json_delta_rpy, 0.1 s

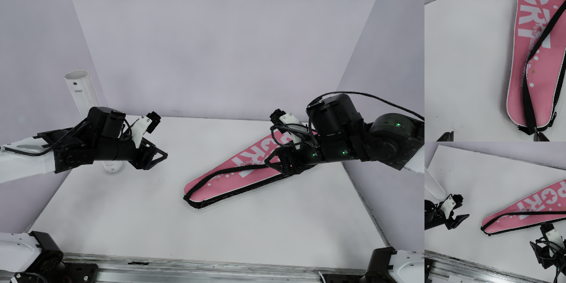R 225 -154 274, 50 49 -71, -65 76 7, 56. L 285 175 220, 59 -56 -59, -66 -75 5, 59. Camera -174 7 670, 75 1 -66, 3 -100 2

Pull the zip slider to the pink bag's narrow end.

{"right": {"position": {"x": 1.7, "y": -8.7, "z": 3.5}, "rotation": {"roll": 0.8, "pitch": -1.3, "yaw": -0.7}, "grip": 0.64}, "left": {"position": {"x": 0.6, "y": 0.3, "z": -0.1}, "rotation": {"roll": -0.2, "pitch": 0.0, "yaw": 0.1}, "grip": 0.64}}
